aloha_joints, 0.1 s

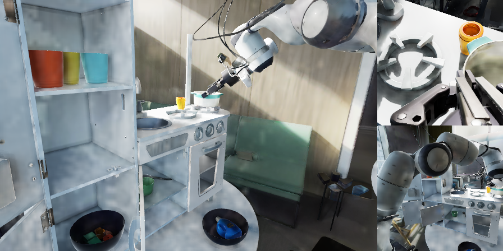R joints -31 30 2 -80 54 124 89, 765 -258 533, 64 44 -62, 57 -82 0, 7. Camera 46 472 672, 72 -64 -27, -66 -75 4
[-0.534, 0.532, 0.037, -1.388, 0.948, 2.159, 1.559, 0.08]

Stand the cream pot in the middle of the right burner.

[-0.534, 0.535, 0.039, -1.389, 0.951, 2.160, 1.550, 0.00]
